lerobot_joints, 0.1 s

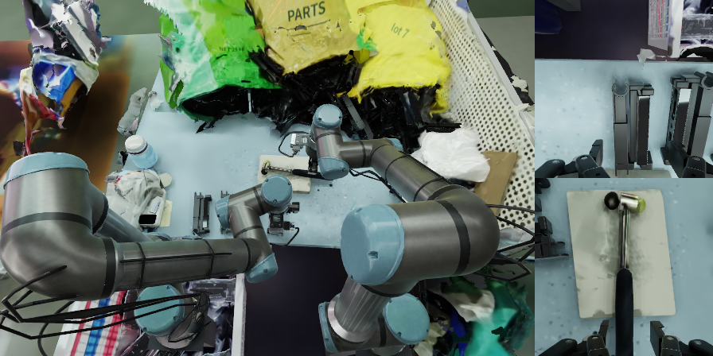R joints 97 -81 116 -135 -90 106, 514 -109 112, 17 2 -99, 97 -15 17, 46. L joints 22 -96 134 -135 -75 -66, 334 17 98, 29 0 -96, 2 100 0, 70. Camera -123 28 1038, 53 2 -85, 3 -100 0
{"right_j1.pos": 97.1, "right_j2.pos": -80.9, "right_j3.pos": 115.5, "right_j4.pos": -134.6, "right_j5.pos": -90.1, "right_j6.pos": 105.7, "right_grip.pos": 52, "left_j1.pos": 21.8, "left_j2.pos": -96.1, "left_j3.pos": 134.4, "left_j4.pos": -134.7, "left_j5.pos": -74.8, "left_j6.pos": -66.4, "left_grip.pos": 80}

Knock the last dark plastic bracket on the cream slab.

{"right_j1.pos": 97.1, "right_j2.pos": -82.0, "right_j3.pos": 114.7, "right_j4.pos": -132.8, "right_j5.pos": -90.1, "right_j6.pos": 105.7, "right_grip.pos": 52, "left_j1.pos": 21.8, "left_j2.pos": -96.5, "left_j3.pos": 134.1, "left_j4.pos": -134.2, "left_j5.pos": -74.7, "left_j6.pos": -66.4, "left_grip.pos": 80}
